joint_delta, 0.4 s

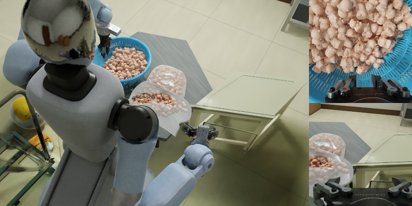R joints -113 77 72 135 18 -31 -38, 296 -339 213, 79 20 -59, 25 -97 1, 103. L joints -53 -69 136 -77 -63 13 38, 529 311 114, 1 11 -99, -100 0 -1, 32. Camera -345 -422 1263, 51 24 -82, 45 -89 1

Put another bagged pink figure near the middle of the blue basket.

L519508485514517505501499
